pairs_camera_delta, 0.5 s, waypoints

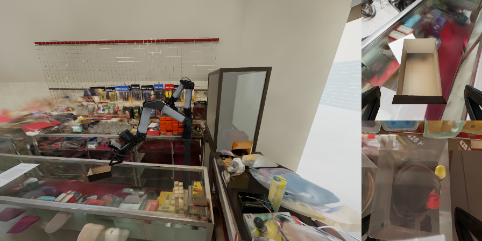R -100 -91 1573, 2 54 84, 100 -2 0, 85. L -467 261 849, -78 62 -13, -40 -32 86, 98. Camera 671, -1 -95 -31

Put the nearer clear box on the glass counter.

R: grip=-24 | L: position x=+0 y=+0 z=+1 rotation rx=+0.1 ry=+0.2 rz=+0.0 grip=+1
